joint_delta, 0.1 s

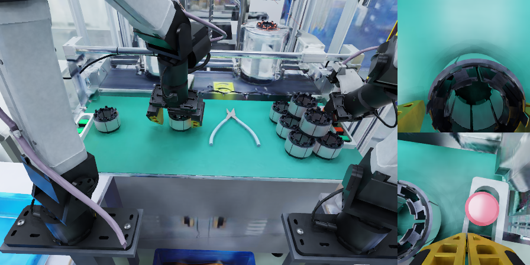R joints -25 86 33 -5 -19 -29, 316 -313 7, 60 10 -80, 17 -99 1, 0. L joints -32 95 52 -36 -7 -25, 275 84 4, 23 1 -97, -10 -99 -3, 72. Camera -208 29 376, 77 0 -64, 2 -100 2

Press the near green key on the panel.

R481419556381501488500 L491449553427496492501
